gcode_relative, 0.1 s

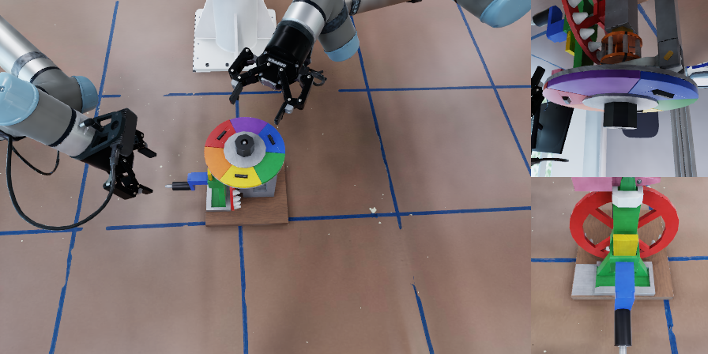R 519 -201 123, 1 50 -87, 100 -4 0, 86. L 499 21 305, 82 -51 -25, 53 85 0, 87. Camera 863 -5 804, -43 7 -90, 7 100 4

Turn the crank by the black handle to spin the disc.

T1 G91 G1 X-0.4 Y13.1 Z-21.4 A0.0 B0.0 C0.0 S86.9
T2 G91 G1 X0.0 Y0.0 Z0.0 A0.0 B0.0 C0.0 S87.3
